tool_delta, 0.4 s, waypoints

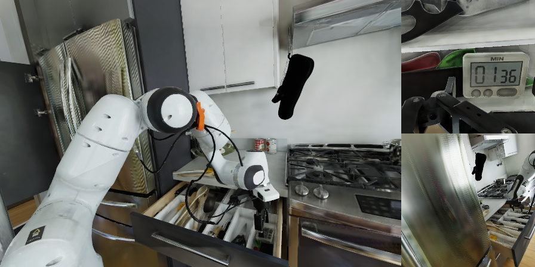R 219 547 612, 4 100 -9, 53 5 84, 87. Camera 431, -2 17 98, 100 9 0

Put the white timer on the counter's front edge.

R500506531502501499500
